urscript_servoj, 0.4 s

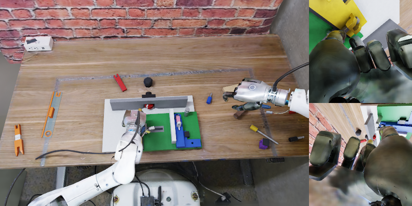R joints -69 -86 13 -91 -20 59 0, 459 -294 262, 0 45 -89, -66 -67 -34, 26, tips 42 -143 239, 43 -177 239, 32 -140 150, 53 -143 142, 67 -149 120. L joints 41 37 61 -129 91 53 -64, 457 63 80, 12 -4 -99, 99 11 12, 14, tips -4 153 234, -4 176 232, 4 149 142, 22 154 132, 41 162 118. Camera 0 22 1123, 48 -2 -88, -5 -100 0
servoj([-1.2099, -1.4999, 0.2220, -1.5813, -0.3485, 1.0278, 0.0014]) # right
rq_move(186) # right
set_thumb([0.042, -0.143, 0.239]) # right
set_index([0.043, -0.177, 0.239]) # right
set_middle([0.032, -0.140, 0.150]) # right
set_ring([0.053, -0.143, 0.142]) # right
set_little([0.067, -0.149, 0.120]) # right
servoj([0.7240, 0.6430, 1.0673, -2.2525, 1.5919, 0.9194, -1.1120]) # left
rq_move(218) # left
set_thumb([-0.004, 0.153, 0.234]) # left
set_index([-0.004, 0.176, 0.232]) # left
set_middle([0.004, 0.149, 0.142]) # left
set_ring([0.022, 0.154, 0.132]) # left
set_little([0.041, 0.162, 0.118]) # left

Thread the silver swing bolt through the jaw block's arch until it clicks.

rq_move(183) # right
servoj([0.6635, 0.7466, 1.0428, -2.3692, 1.4955, 0.7923, -1.1269]) # left
rq_move(100) # left
set_thumb([-0.011, 0.137, 0.241]) # left
set_index([-0.010, 0.198, 0.239]) # left
